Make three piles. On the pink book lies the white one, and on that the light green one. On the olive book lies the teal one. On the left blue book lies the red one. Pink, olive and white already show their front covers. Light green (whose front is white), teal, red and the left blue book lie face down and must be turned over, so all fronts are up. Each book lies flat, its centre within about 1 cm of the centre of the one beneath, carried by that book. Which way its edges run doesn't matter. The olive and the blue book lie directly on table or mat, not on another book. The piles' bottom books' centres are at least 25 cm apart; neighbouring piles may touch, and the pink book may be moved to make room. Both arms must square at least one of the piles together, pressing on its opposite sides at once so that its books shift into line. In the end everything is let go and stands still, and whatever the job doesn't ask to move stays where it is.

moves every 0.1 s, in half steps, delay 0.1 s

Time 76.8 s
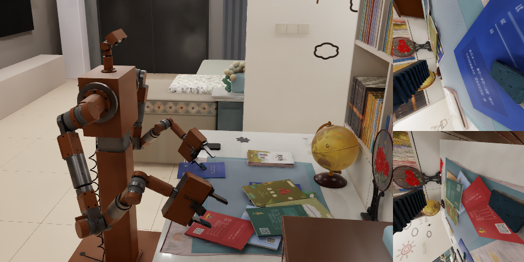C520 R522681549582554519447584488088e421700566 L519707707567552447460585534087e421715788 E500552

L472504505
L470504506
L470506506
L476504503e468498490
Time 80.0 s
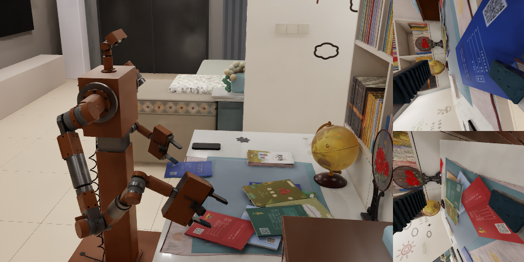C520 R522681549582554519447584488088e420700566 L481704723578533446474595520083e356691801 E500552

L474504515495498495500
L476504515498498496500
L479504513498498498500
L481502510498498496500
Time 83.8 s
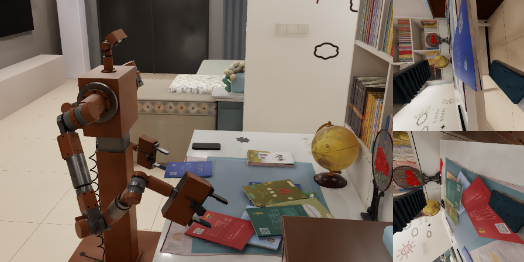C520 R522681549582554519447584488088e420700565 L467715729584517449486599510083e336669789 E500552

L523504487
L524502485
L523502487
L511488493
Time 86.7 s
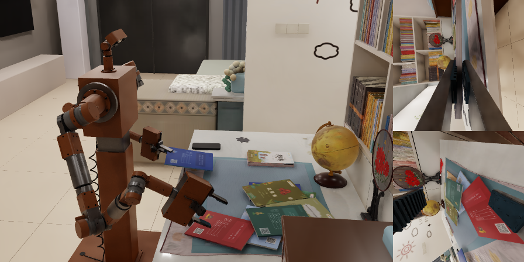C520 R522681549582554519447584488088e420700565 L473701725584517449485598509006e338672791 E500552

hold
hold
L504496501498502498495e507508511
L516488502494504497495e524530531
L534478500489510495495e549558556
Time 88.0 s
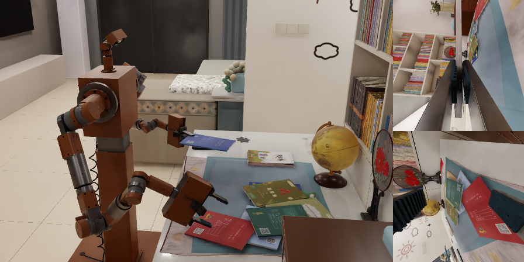C520 R522681549582554519447584488088e421700566 L501679727565500424494600495006e397699836 E500552

L556430515509516493495e653454582
L544442515509510495495e621448564
L532452512507506495495e588454543
L517474508506504497495e550470526
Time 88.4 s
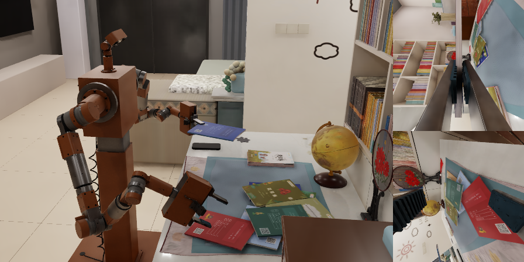C520 R522681549582554519447584488088e421700566 L512666730557502418498600501006e426691852 E500552

L506490503e519488510
hold
hold
hold
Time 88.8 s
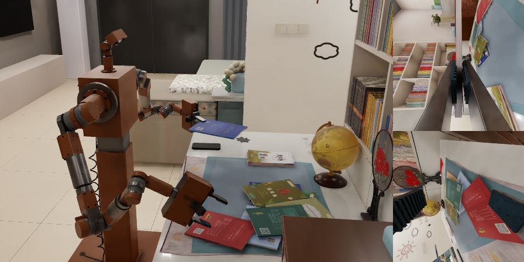C520 R522681549582554519447584488088e420700566 L513664730556503417499600503006e432688854 E500552

hold
L500498500474500537495
L500498500451498575495
L500498500446496581495
L500498498444496584495
L500498500444496582495
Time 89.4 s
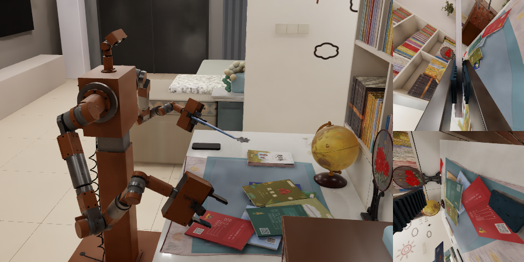C520 R522681549582554519447584488088e420700566 L513664730556504417449581470006e429692850 E500552

L500496500444496582495
L500498500444496584495
L500500500444496582495
L500500500444496582495
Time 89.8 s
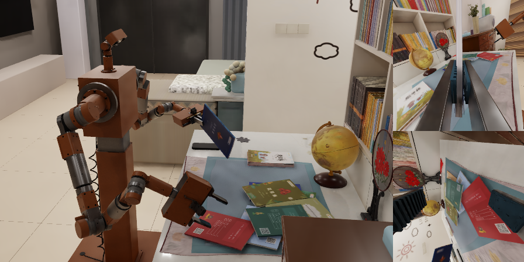C520 R522681549582554519447584488088e420700566 L513663730556504417417515446006e425697844 E500552

L500498500444496582495e502498504
L500500500446496581495
L500502500446496583495
L500498500444496582495
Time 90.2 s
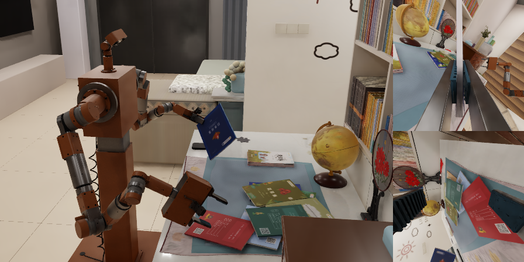C520 R522681549582554519447584488088e420700565 L513664731556504417435440453006e424697843 E500552

L500500498444498582495
L500500500446498581495
L500498500446496581495e505494509
L500500500469498544495
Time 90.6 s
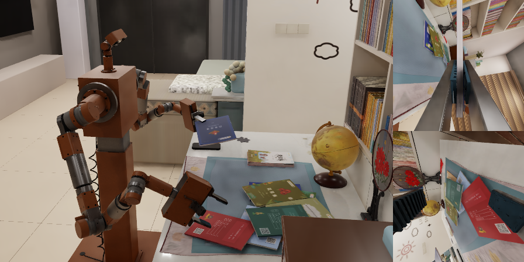C520 R522681549582554519447584488088e420700565 L513663730556504417490401489006e424698843 E500552

L498500500495500507495
hold
hold
hold
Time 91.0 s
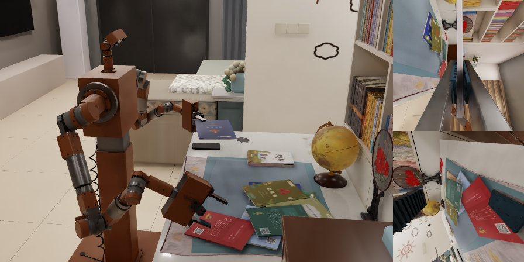C520 R522681549582554519447584488088e420700566 L513663730556503417501400497006e425696845 E500552

hold
L492536501512504500495e500486518
L473620507538510499495e497454559
L452676522556518499495e497428585
L451648526547518502495e501438568
L478560515520508499495e502470530
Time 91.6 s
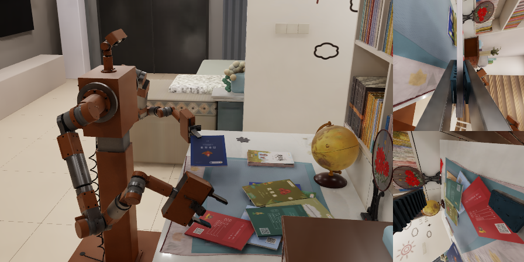C520 R522681549582554519447584488088e420700566 L507689733548527417499405469006e424688855 E500552

L495510505
hold
hold
hold
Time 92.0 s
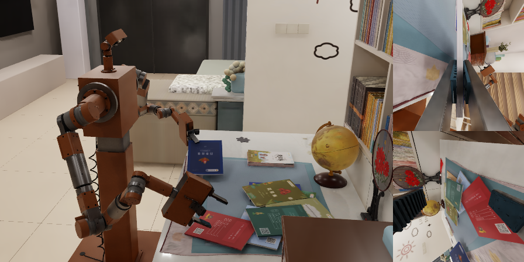C520 R522681549582554519447584488088e421700566 L505693734547531417498407464006e424685858 E500552

hold
L500512502
L500524504
L500522504
L500520504
L500524504500498502495
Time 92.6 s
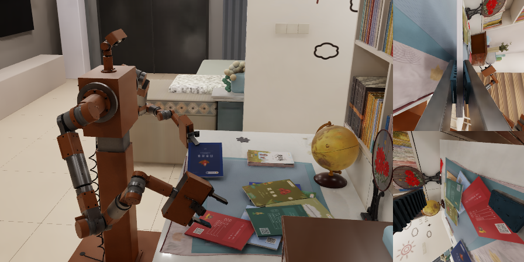C520 R522681549582554519447584488088e421700566 L505697735547531417498407464006e423684859 E500552

L499520504
L499514504501498506516e503494506
L499512508503496512516e511492507
L499510508506496513527
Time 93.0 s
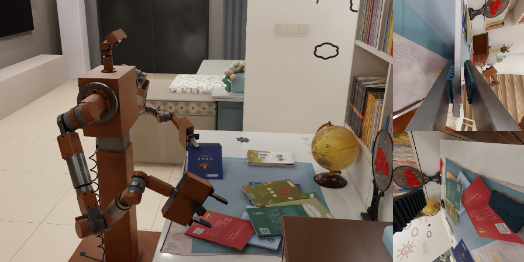C520 R522681549582554519447584488088e421700566 L505701736547533418502407463017e422684859 E500552

L500508504505496511517
L500510504505496511525
L502510504504496514517
L504508501504496514525
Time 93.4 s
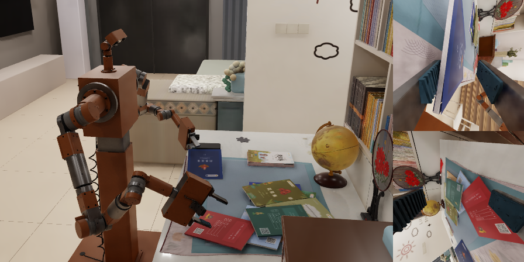C520 R522681549582554519447584488088e421700566 L505703738546541421512409460051e425684859 E500552

L504508501506496513517
L506508499505496511524e532496500
L508510499503496512516e532496500
L501506506503500508508
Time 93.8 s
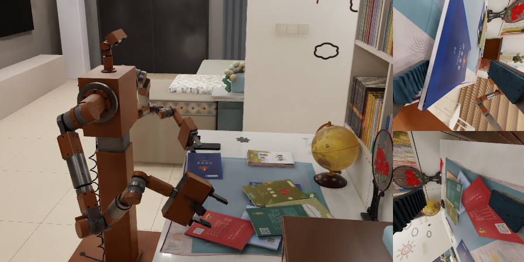C520 R522681549582554519447584488088e421700566 L506705738544548424523413457084e430684858 E500552

L494500513
L490502517
L490502517
L490502517
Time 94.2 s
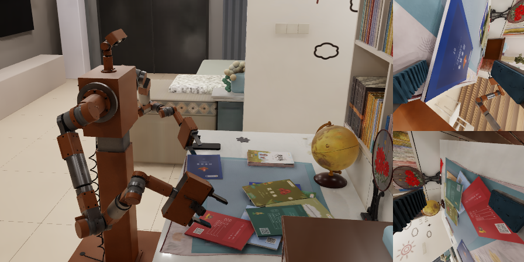C520 R522681549582554519447584488088e420700566 L505705740543550425524413456088e430681861 E500552

L490502517
L490490515
L492480513
L495476511e509470521
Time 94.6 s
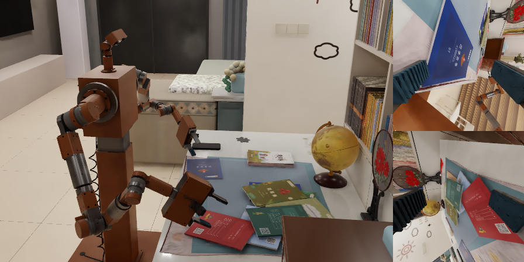C520 R522681549582554519447584488088e420700566 L503703743543550425524413456088e429677865 E500552

L495476509e511468521
L495482509
L495482509
L495478511
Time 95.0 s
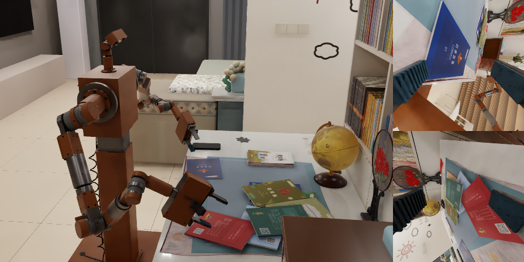C520 R522681549582554519447584488088e421700566 L502699745543550425524413456088e431671869 E500552

L495476511
L491480511
L493484511
L497496506
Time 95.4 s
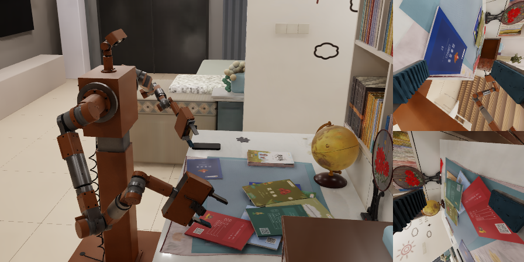C520 R522681549582554519447584488088e421700566 L501693747543550425525413457088e438656876 E500552

hold
hold
hold
Le496504499
L504504503502500498500e500502500
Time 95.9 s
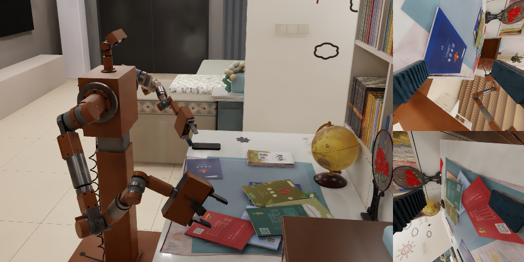C520 R522681549582554519447584488088e421700566 L500693748543550425524413456088e440652877 E500552

L511506505506502497500e508496499
L515508508510506499500e516490500
L520506512512508497500e520486500
L520508514512508497500e522482501
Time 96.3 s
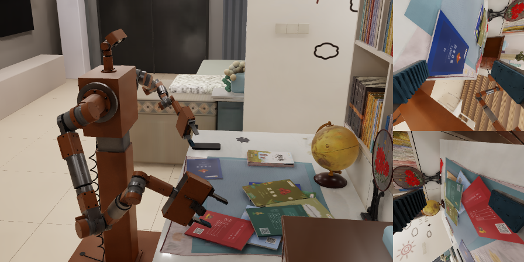C520 R522681549582554519447584488088e421700566 L502694749541553426522415452088e442651877 E500552

L522506513514510496500e524480501
L524504515516512496500e526478501
L524498517513514494500e526472501
L522494517513516494500e524470501
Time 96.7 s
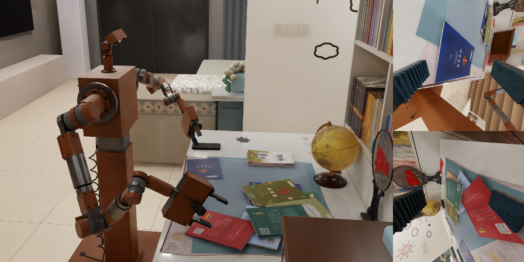C520 R522681549582554519447584488088e421700566 L507696752536560429515421441088e448647877 E500552

L518492516514516496500e526470501
L518484514511516495500e524466501
L514482512509518495500e520466501
L511476511507518495500e518466502
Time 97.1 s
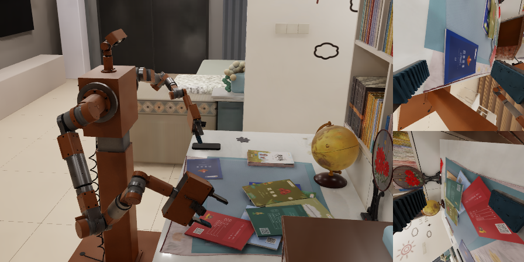C520 R522681549582554519447584488088e421700566 L510694755529566430505426433088e453640877 E500552

L507472509506516497500e514466502
L503470508504516498500e512468502
L503466506501516496500e510470501
L500470504501514496500e508474501
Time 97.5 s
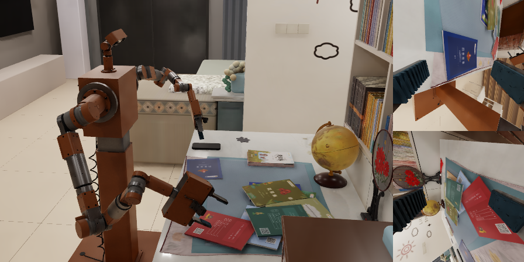C520 R522681549582554519447584488088e421700566 L510689757521568430494429430088e456633877 E500552

L500472500501512496500e506478501
L500476500500510496500e504482501
L498480500498508498500e500486502
L498488500e500494500
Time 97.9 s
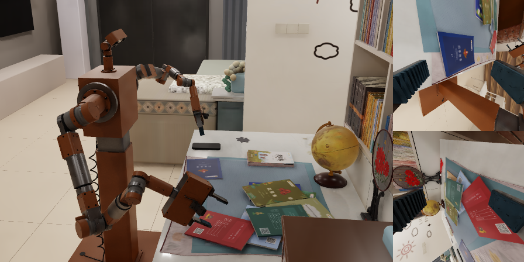C520 R522681549582554519447584488088e421700566 L510684757516568428487430430088e457629878 E500552

L502494500e502498500
L500498498
hold
hold
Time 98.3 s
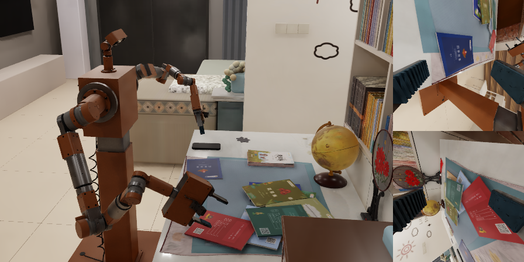C520 R522681549582554519447584488088e421700566 L510683758516568428486430430088e457628878 E500552

hold
L502502502502502498500e502502500
L506506503505506493500e506510497
L515510506509510489500e509520493
L523512509512516484500e515530488
L530516512518520480500e522538483
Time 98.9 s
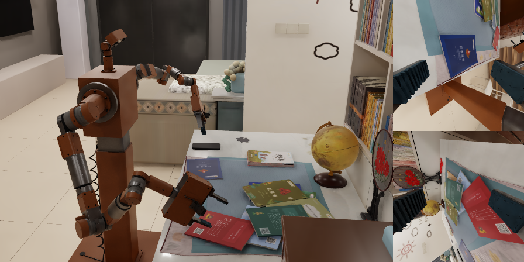C520 R522681549582554519447584488088e421700566 L512685759516571431477435428088e459631876 E500552

L536518516521522477500e526544479
L542516517523526475500e531550472
L547514520527528474500e536554465
L553512524529528474500e541556459
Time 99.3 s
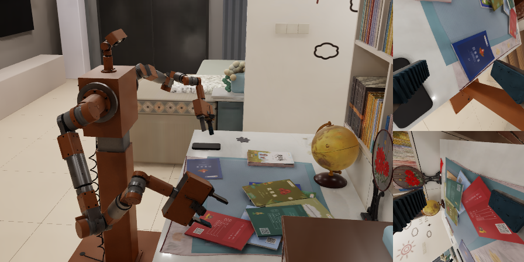C520 R522681549582554519447584488088e421700566 L520689764518580442453455424088e464641871 E500552

L554508526529530476500e542556452
L554504528532532480500e546554446
L550502528532532482500e549552440
L546496527530532484500e546548436
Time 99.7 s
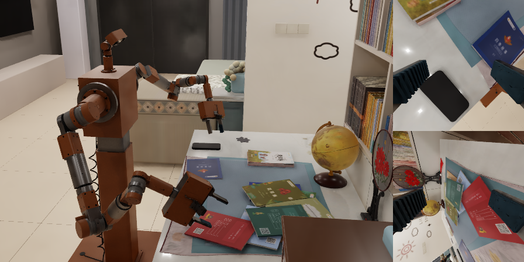C520 R522681549582554519447584488088e421700566 L532692772520589459430484430088e473652861 E500552

L538492528531532490500e548544432
L529488525528532495500e547538428
L523486521526532499500e545534426
L513486521525530503500e543528424
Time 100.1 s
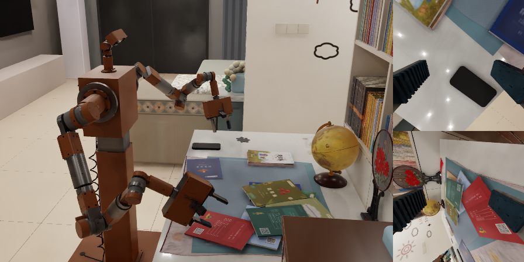C520 R522681549582554519447584488088e421700566 L539691779518596477414504449088e483661847 E500552

L506484515523530505500e539522427
L499484512519528508500e536518429
L493482509515526510500e530512436
L491482507513524510500e527508440
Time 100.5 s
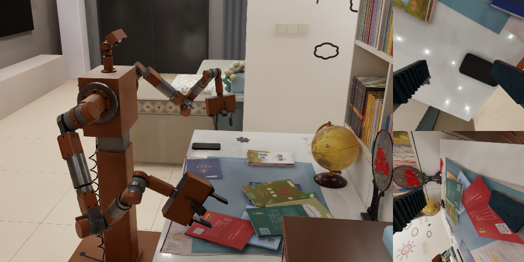C520 R522681549582554519447584488088e421700566 L540688784510599491405507470088e491666832 E500552

L490484503511522509500e522506449
L488486501509518509500e517504460
L492490501505512507500e512502470
L496494499502506504500e506502483
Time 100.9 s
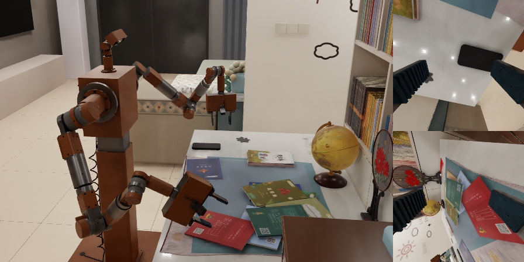C520 R522681549582554519447584488088e421700566 L537685786502600499401501485088e496667822 E500552

Le501502494
hold
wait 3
R504500501e502498498
R511504511500502502500e506498499
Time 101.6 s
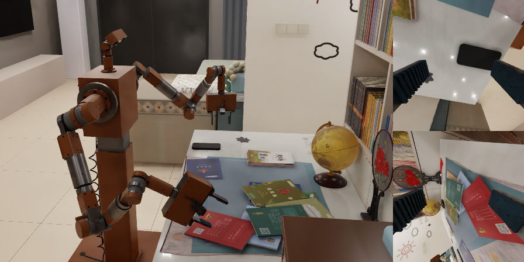C520 R522681549582554519447584488088e421700566 L537684786501600500401501486088e497667820 E500552

R523506525502502504500e510498503
R535508540503504506500e515498504
R543512553501506506500e517498506
R549516566499504504500e517500508
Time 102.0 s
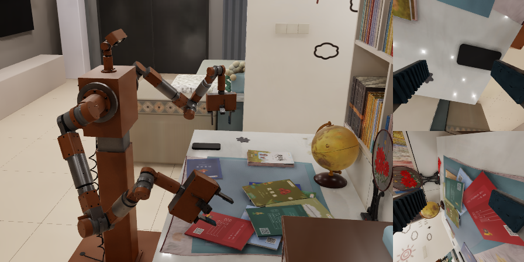C520 R528683555580557517443582491088e423700566 L537684786501600500401501486088e497667820 E500552

R554514574499504504500e521498507
R555514584499506504500e525496507
R556514596498506500500e525496509
R554512606498506498500e525496509
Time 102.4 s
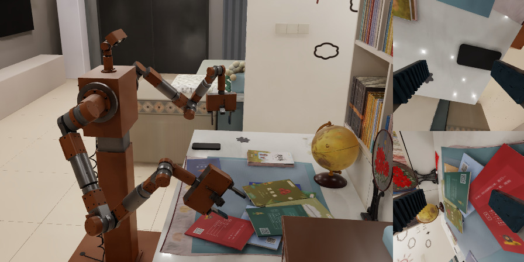C520 R540686572579560512441580494088e428699568 L537684786501600500401501486088e497667820 E500552

R548512613498504496500e527494507
R543510616497502492500e527494507
R535512621497500490500e527492507
R528512626499496490500e527492505
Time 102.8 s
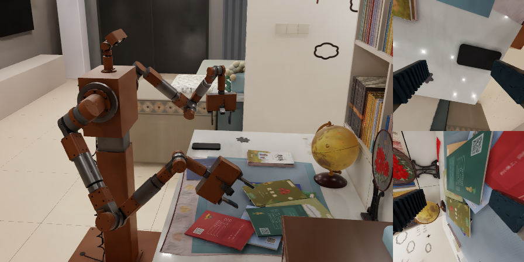C520 R550689596582556508444583495088e433698569 L537684786501600500401501486088e497667820 E500552

R520510625499494488500e529490504
R509512624500492488500e525490503
R503514619500492488500e525490503
R496514611500490488500e522490501
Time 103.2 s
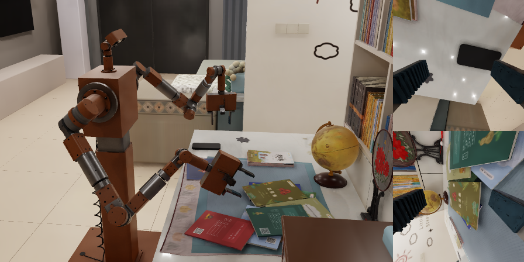C520 R554692622587549511452587493088e438697570 L537684786501600500401501486088e497667820 E500552

R489516604503488490500e520490500
R485516589503488492500e516490498
R483516575501488492500e514492498
R483514561501492494500e512494499
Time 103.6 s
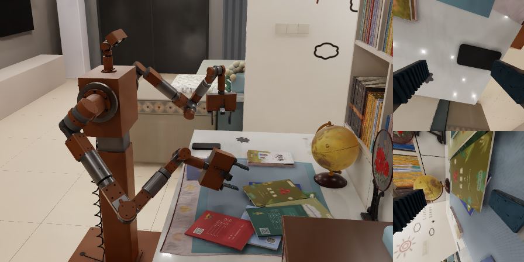C520 R552695642589541519460591492088e442695570 L537684786501600500401501486088e497667820 E500552

R487510542501494496500e510494501
R493506525e504498500
R497502508e502500500
hold
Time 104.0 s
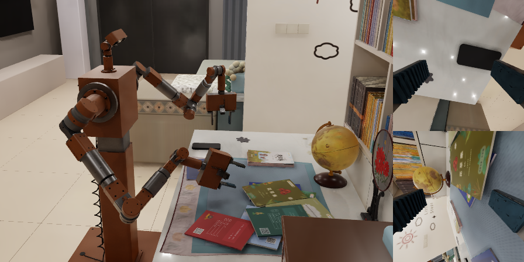C520 R550697650590538523463592491088e444694570 L537684786501600500401501486088e497667820 E500552

hold
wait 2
R508508503
R515518506
R517522506
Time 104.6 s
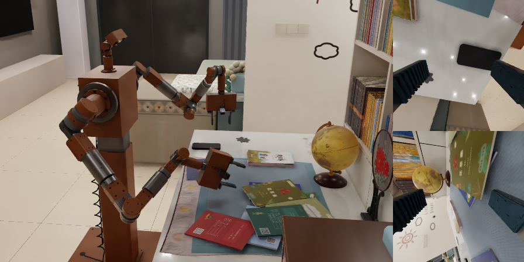C520 R551698651590538523463592491088e445694571 L537684786501600500401501486088e497667820 E500552

R517520506
R517520506
R519518506
R521516505
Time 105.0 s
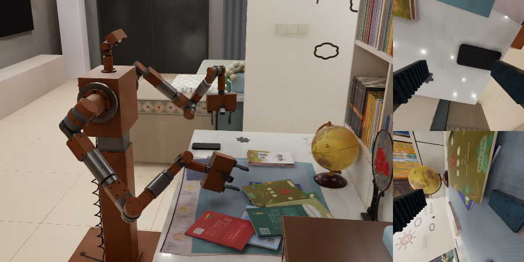C520 R555702652590538523463592491088e445694573 L537684786501600500401501486088e497667820 E500552

R521516507
R519518508
R521512507
R525506507
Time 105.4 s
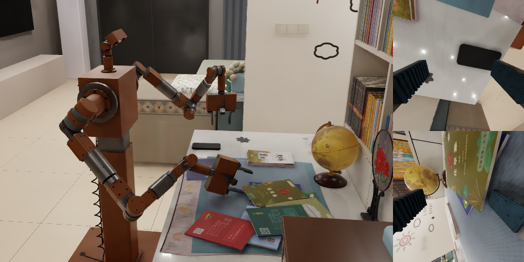C520 R559706654590538523463592491088e447694575 L537684786501600500401501486088e497667820 E500552

R527502507
R513490504501498494500
R498476500502498488500
R496476497502500488500
